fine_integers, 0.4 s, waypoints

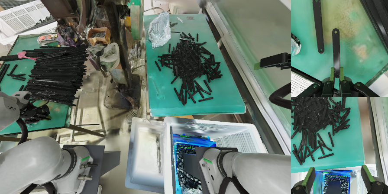R 346 -447 375, 45 -3 -89, 0 -100 3, 91. L 227 611 31, 0 -2 -100, 71 -70 1, 12. Camera 67 6 690, 43 0 -90, 1 -100 0
34612,-44704,37511,30299,90,7127,9064,22741,61143,3053,28814,12102,-86,1203

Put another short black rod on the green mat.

34612,-44703,37514,30299,90,7127,9070,23886,62221,1894,29039,11983,3,0
